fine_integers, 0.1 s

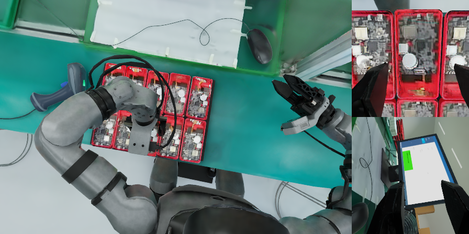R 320 -117 194, 46 89 5, 11 -11 99, 39. L 146 178 64, -36 -1 -93, -3 100 0, 70. Camera 161 91 724, 6 2 -100, 19 -98 -1
31981,-11738,19421,6210,19177,20821,3937,14616,17811,6432,417,-27680,30,6971

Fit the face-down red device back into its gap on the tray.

31981,-11737,19422,6215,19166,20828,4028,15202,17713,10292,356,-27431,78,7754
